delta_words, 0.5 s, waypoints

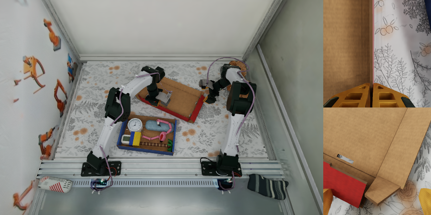R 268 912 621, -59 81 -1, 4 3 100, 91. L -25 908 546, 18 96 -20, -45 -10 -88, 2. Camera 946, 0 87 50, 100 0 0

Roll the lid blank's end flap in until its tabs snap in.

R left 9 up 10 away 8 tipaway 3 ccw 1 open 1 L right 5 up 1 near 3 tipnear 1 cw 1 tipright 1 close 2
